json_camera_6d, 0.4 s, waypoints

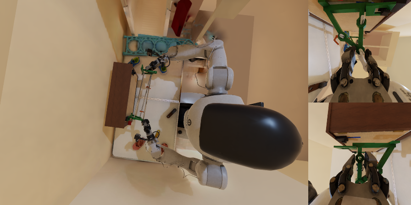R -60 -265 974, -85 52 -3, 1 7 100, 26. L -76 145 941, -38 -92 7, -8 -4 -100, 25. Camera 1189, 0 -4 -100
{"right": {"position": [-0.060, -0.265, 0.974], "rotation": [-0.524, -0.849, 0.065, 0.006, 0.072, 0.997], "gripper": 0.026}, "left": {"position": [-0.076, 0.145, 0.941], "rotation": [-0.921, 0.386, 0.058, -0.080, -0.041, -0.996], "gripper": 0.025}}

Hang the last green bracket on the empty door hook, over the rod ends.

{"right": {"position": [-0.074, -0.267, 0.972], "rotation": [-0.520, -0.852, 0.056, -0.004, 0.068, 0.998], "gripper": 0.005}, "left": {"position": [-0.075, 0.144, 0.940], "rotation": [-0.921, 0.386, 0.058, -0.080, -0.041, -0.996], "gripper": 0.012}}
